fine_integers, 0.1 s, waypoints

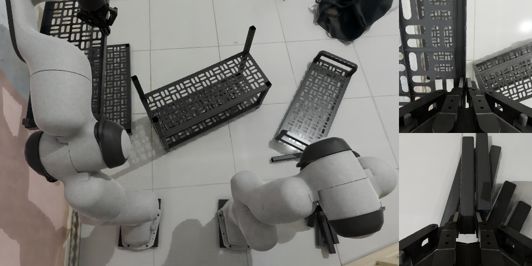R 33 -608 47, -49 -7 -87, -16 99 0, 21. L 561 279 531, -1 0 -100, 9 -100 0, 4. Camera -50 -39 1190, 35 0 -94, 1 -100 1
3252,-60776,4697,2086,-26156,494,2108,56124,27882,53106,31366,1406,-210,365

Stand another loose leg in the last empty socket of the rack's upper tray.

3264,-60742,4908,2196,-26069,583,0,56125,27874,53107,31412,1453,-234,0
